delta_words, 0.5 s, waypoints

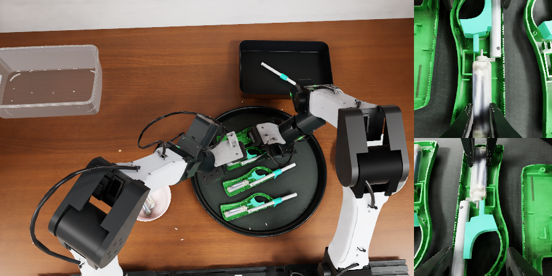R 132 876 309, -68 70 -25, -34 0 94, 42. L 40 875 274, 51 84 18, 33 0 -94, 14. Camera 897, 0 93 37, 100 0 0

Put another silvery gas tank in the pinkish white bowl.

R right 1 tipright 1 close 3 L left 36 up 56 near 22 ccw 14 tipright 3 close 14
